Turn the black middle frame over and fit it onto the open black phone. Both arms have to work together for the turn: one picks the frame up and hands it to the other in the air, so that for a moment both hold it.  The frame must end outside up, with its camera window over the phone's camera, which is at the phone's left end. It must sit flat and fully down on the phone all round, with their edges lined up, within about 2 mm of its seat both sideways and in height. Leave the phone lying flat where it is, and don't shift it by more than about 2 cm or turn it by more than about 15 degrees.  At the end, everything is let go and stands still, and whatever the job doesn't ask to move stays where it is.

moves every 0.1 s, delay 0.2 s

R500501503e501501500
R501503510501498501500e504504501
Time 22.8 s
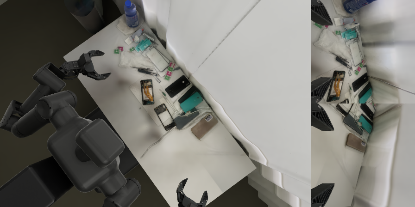C587 R555819165545559567584497446108e440786115 L440823319577559525534496406108e341783237

R501505522503496501500e510508502
R501507533505495501500e514511503
R500509543505493502500e518514505
R499510552505491503500e524517506
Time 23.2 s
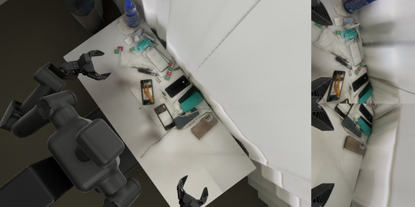C587 R555820171543557570586499448108e442788116 L440823319577559525534496406108e341783237

R497509562506489503500e529518508
R494508568506487502500e532518509
R489507573505485502500e535518511
R484507575504484503500e538517513
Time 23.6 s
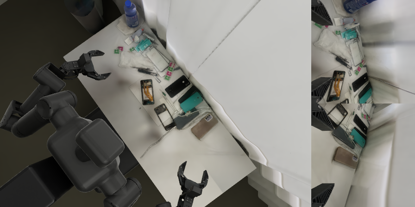C587 R554825193531554579592506460108e451794119 L440823319577559525534496406108e341783237

R479506576503483502500e540515515
R475506574501482501500e541513516
R469506571499482501500e543510516
R466507565497482500500e543507517
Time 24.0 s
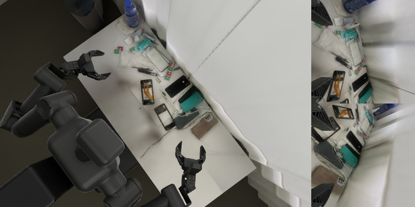C587 R546828222510551586598511482108e466800124 L440823319577559525534496406108e341783237

R463510557495481498500e542503517
R462513549494481497500e542500516
R462517539492482496500e541497515
R465521528490483495500e539494515
